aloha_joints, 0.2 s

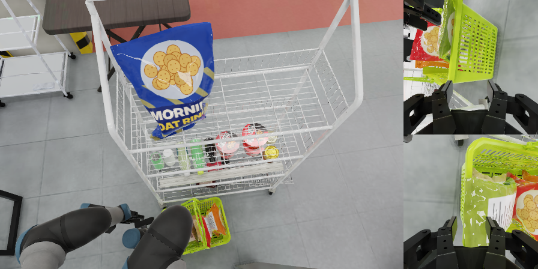R joints -131 24 57 -159 -103 43, 268 188 250, 4 -29 -96, 13 -95 29, 42. L joints -165 43 35 -130 -138 210, 374 301 200, -20 -82 -53, -15 56 -81, 50. Camera 152 1 1651, 42 -7 -91, -15 -99 1
[-2.877, 0.751, 0.605, -2.272, -2.413, 3.661, 0.59, -2.281, 0.414, 0.989, -2.777, -1.796, 0.747, 0.50]

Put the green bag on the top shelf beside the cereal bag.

[-2.877, 0.751, 0.605, -2.272, -2.413, 3.661, 0.59, -2.281, 0.420, 0.987, -2.776, -1.797, 0.747, 0.50]
